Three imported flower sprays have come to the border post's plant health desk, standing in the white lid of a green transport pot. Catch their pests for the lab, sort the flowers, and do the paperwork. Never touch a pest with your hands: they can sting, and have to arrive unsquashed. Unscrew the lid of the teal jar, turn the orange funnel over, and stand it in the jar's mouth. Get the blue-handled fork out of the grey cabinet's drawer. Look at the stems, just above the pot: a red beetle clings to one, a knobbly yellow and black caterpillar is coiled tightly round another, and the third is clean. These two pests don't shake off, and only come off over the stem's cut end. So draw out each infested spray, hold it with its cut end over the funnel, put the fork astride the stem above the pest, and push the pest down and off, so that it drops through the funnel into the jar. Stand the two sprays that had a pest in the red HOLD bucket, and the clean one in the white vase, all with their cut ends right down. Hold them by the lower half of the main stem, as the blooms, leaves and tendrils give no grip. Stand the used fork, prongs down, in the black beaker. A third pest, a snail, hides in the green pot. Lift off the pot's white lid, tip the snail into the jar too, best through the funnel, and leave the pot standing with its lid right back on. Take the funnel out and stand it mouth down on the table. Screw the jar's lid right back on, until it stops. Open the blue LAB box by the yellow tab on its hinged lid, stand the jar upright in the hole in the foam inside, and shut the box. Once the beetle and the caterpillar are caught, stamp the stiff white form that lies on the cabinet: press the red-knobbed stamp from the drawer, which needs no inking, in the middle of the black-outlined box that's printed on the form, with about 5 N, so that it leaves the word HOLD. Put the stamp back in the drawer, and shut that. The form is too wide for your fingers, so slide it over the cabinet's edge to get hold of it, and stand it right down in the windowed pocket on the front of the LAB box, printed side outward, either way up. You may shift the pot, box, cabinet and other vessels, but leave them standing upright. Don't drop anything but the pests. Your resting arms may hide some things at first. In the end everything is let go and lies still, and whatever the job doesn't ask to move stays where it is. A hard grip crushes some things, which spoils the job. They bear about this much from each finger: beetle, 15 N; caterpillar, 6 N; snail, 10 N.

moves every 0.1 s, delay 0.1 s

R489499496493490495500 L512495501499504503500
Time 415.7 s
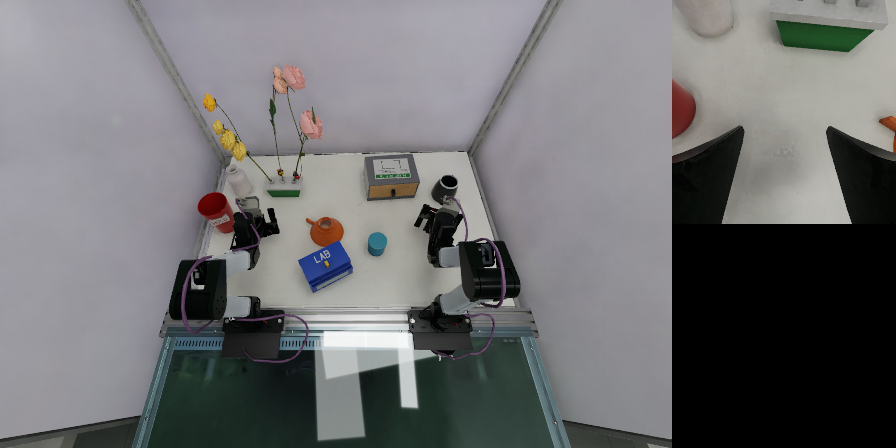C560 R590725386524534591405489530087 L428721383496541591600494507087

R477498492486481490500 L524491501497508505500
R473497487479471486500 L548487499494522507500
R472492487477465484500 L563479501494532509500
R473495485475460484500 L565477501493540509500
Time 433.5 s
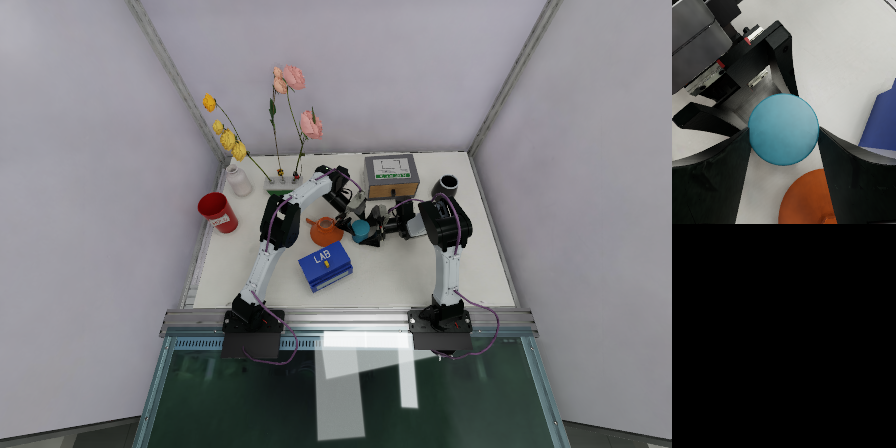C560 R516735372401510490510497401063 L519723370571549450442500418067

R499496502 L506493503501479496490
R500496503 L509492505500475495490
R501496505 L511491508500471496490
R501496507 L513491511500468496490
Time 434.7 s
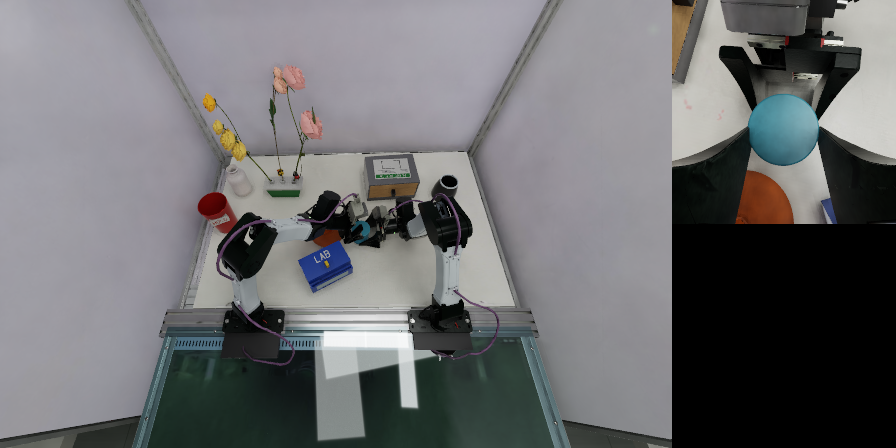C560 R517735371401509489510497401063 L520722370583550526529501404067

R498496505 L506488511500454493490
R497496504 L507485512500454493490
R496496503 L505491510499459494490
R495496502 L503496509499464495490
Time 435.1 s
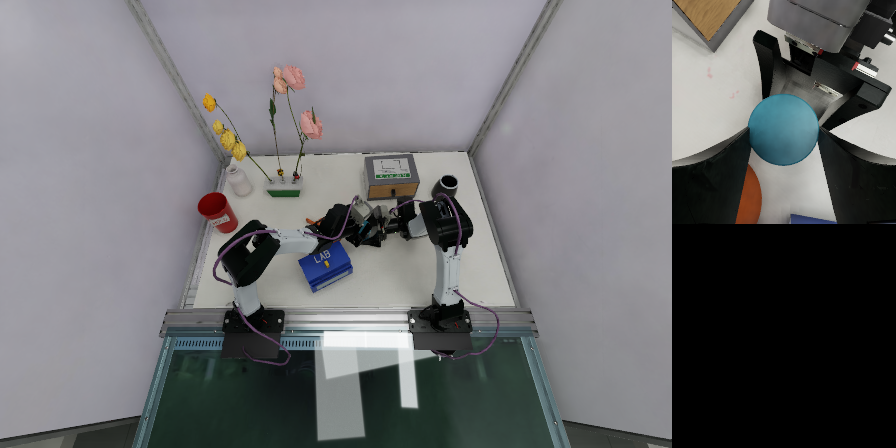C560 R517735372401509491509497400063 L521722372565551556565502424067

R496496502 L504496509499475494490
R496496502 L504496509500484494490
R496496502 L505495508501491494490
R496496502 L505495508501494495490
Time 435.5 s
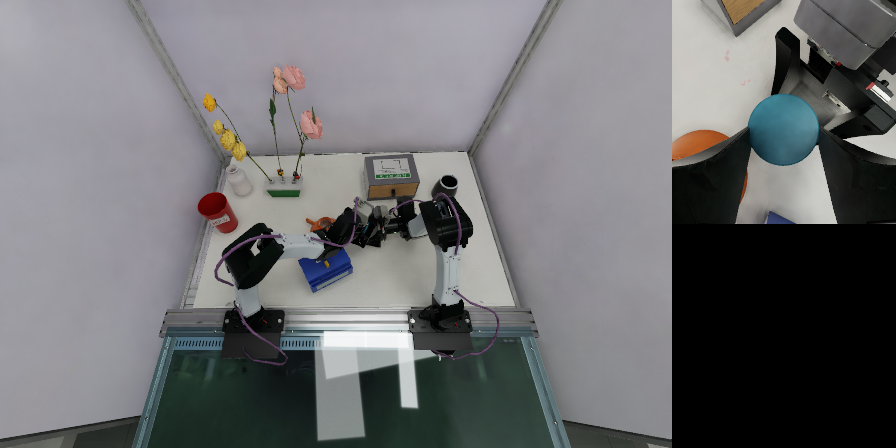C560 R517735372401509490509497400063 L521722372552551569579502439067

R496496502 L506482507502496494490
R496496502 L506468507503496493490
R496496502 L506460507503496493490
R496497502 L506452507503497493490
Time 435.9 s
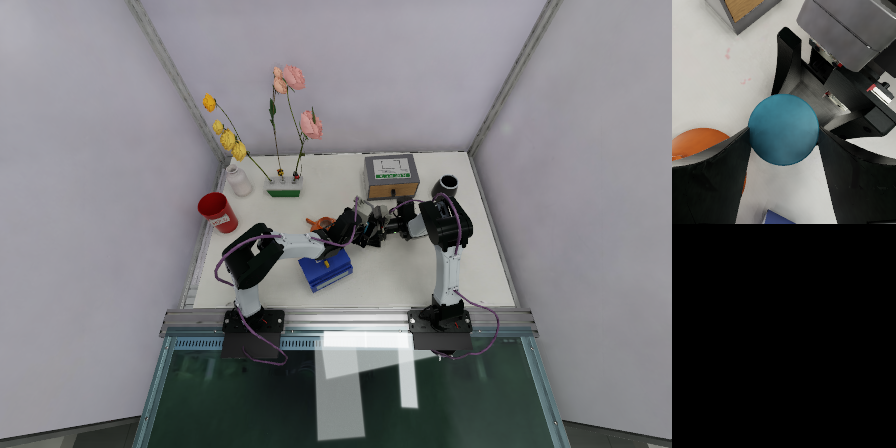C560 R517735371401509490509497400063 L521722372550553569580501440067

R498497503 L506444507505497492490
R499497505 L508439508506497490490
R500497505 L508448508506497490490
R500497505 L508459508505497491490
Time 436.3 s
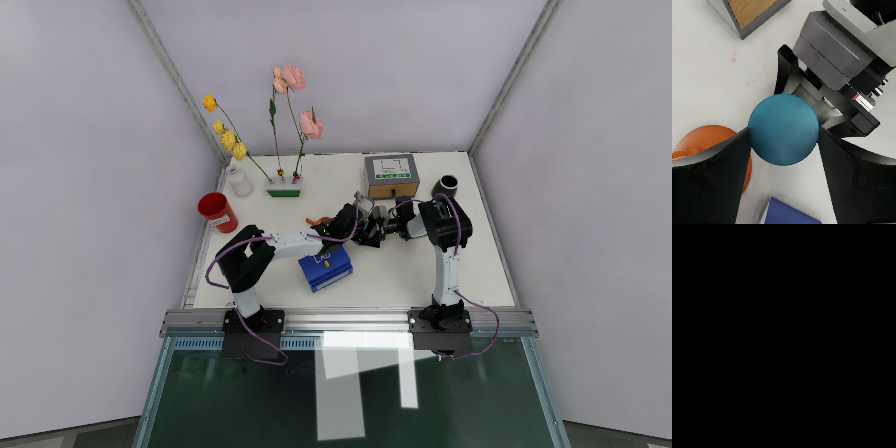C560 R516735371401509489510497401063 L520715371550554568580501440067

R500497505 L507469508505497492490
R500497505 L506473508505497492490
R500497505 L503478510506496493490
R500497505 L499485511506495495490
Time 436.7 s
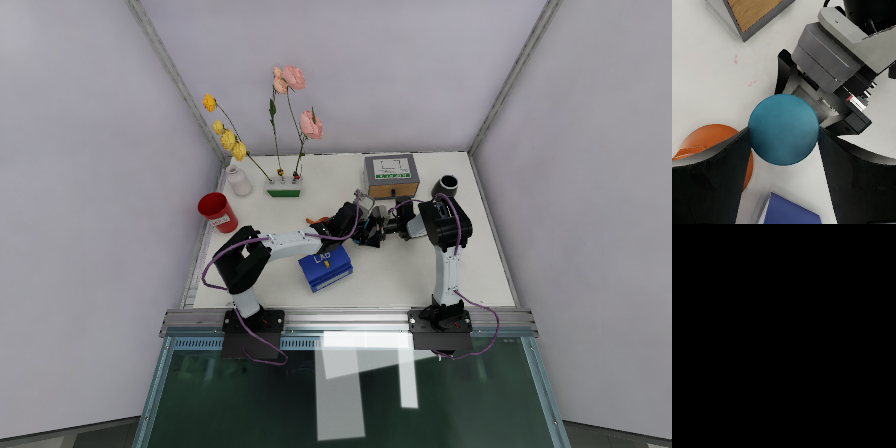C560 R516735371401509489510497401063 L520714371549554568580502440067

R500498505 L499484511506495494490
R500498505 L500484511506496494490
R500498505 L500484511506496494490
R500498505 L501484510506496494490
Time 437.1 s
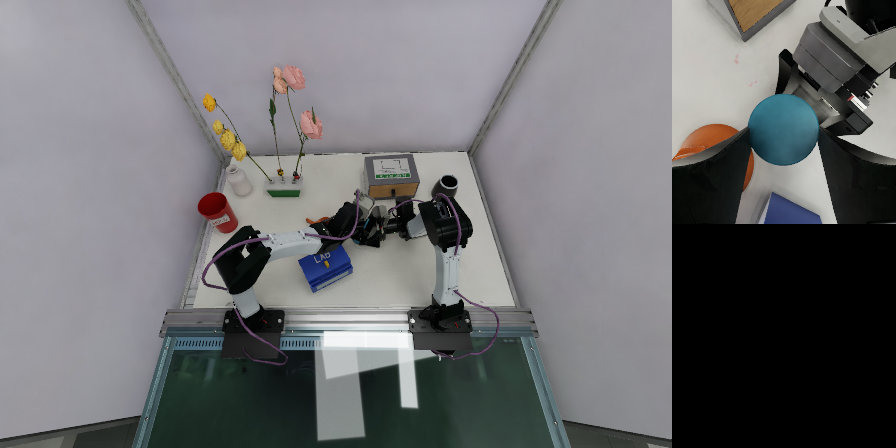C560 R516735371401509489510497401063 L520714371549554568580502441067

R500498505 L501484510506496494490
R500498505 L501484509506496494490
R500499503 L501484510506496494490
L501484510506496494490
L500484510506496494490
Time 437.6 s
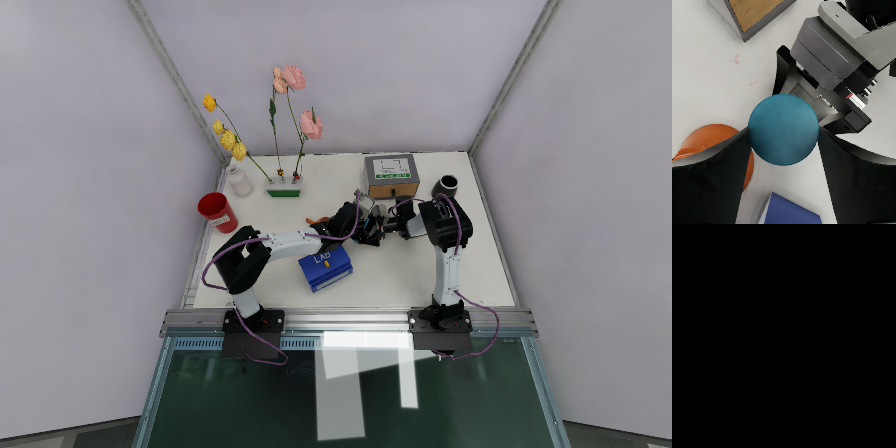C560 R516734372401510490510498400063 L520714371549554568580502441067

L501484510506496494490
L501484510506496494490
L501484510506496494490
L500484510506496494490
R501504499498500500490 L487473518508491490490
R501509497497500500490 L474461525510486486490
R501509497497501500524 L451463527509479488490
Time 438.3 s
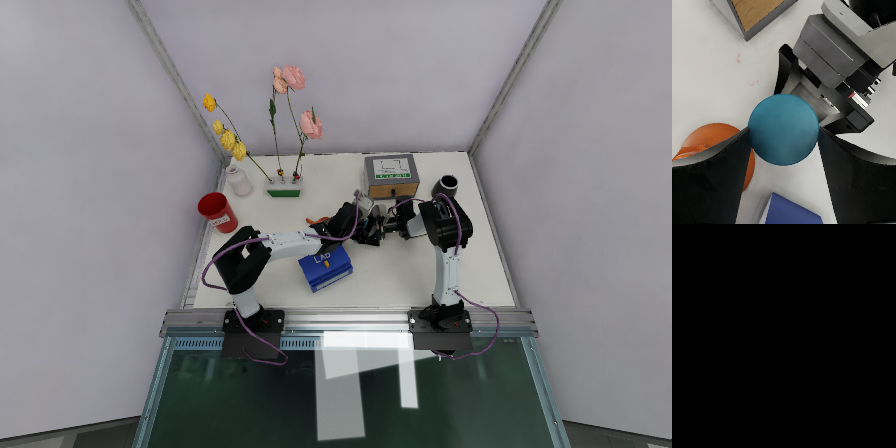C560 R516734372401510490510498400063 L518714371548554569581502442067

R501508497497500500524 L434464528508472490490
R501510496496500499520 L423473526507466491490
R502512494494500499500 L418485522505462493490
R502512494494500499500 L415498518503458494490
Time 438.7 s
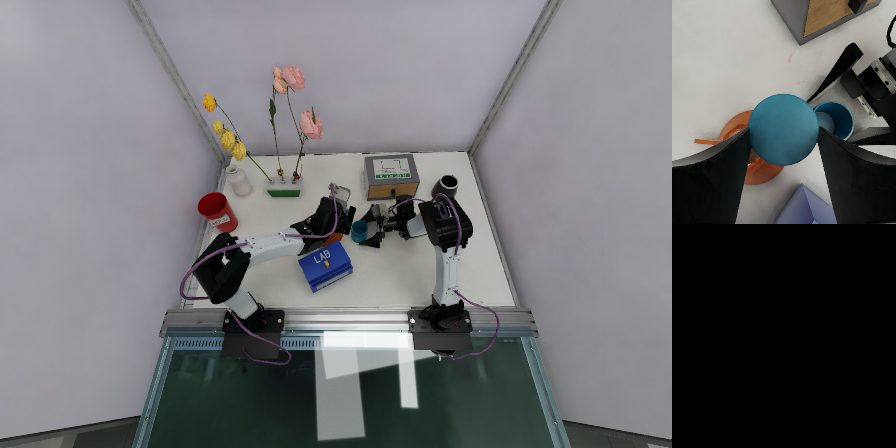C560 R516733373401509491509501400086 L500708378533549581593500462067

R502512494494500499500 L412506516503455495490
R501509495496500499500 L412510512503454495490
R501506497497500499500 L411513509504453496490
R511501501498500500500 L412518505505454497490
